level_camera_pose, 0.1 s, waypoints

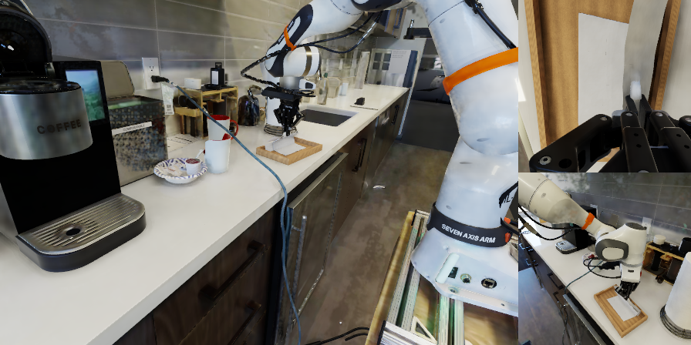R 128 304 1083, 1 100 1, -77 0 63, 9. Camera 375, 2 41 91, 100 -6 0
R532576521501600501423500563009

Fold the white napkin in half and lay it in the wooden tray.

R531576521500600500423500563000
